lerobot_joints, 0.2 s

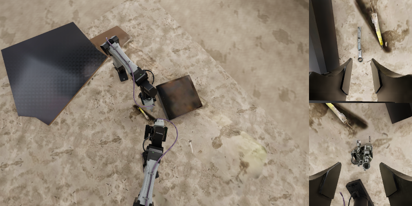R joints 58 60 47 -46 -9 -3, 105 -188 142, 15 52 -84, 90 -42 -10, 86. L joints -66 95 77 -43 13 20, 131 44 148, -1 -51 -86, -100 -1 2, 41. Camera 106 -180 1070, 7 20 -98, 95 -32 0
{"right_j1.pos": 58.0, "right_j2.pos": 60.0, "right_j3.pos": 47.4, "right_j4.pos": -46.2, "right_j5.pos": -8.6, "right_j6.pos": -3.3, "right_grip.pos": 99, "left_j1.pos": -65.9, "left_j2.pos": 94.5, "left_j3.pos": 76.5, "left_j4.pos": -43.5, "left_j5.pos": 12.9, "left_j6.pos": 19.8, "left_grip.pos": 47}

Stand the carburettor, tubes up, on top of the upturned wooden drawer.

{"right_j1.pos": 61.4, "right_j2.pos": 60.5, "right_j3.pos": 49.4, "right_j4.pos": -49.0, "right_j5.pos": -2.6, "right_j6.pos": -1.2, "right_grip.pos": 99, "left_j1.pos": -66.2, "left_j2.pos": 96.6, "left_j3.pos": 74.4, "left_j4.pos": -40.5, "left_j5.pos": 10.1, "left_j6.pos": 18.0, "left_grip.pos": 48}
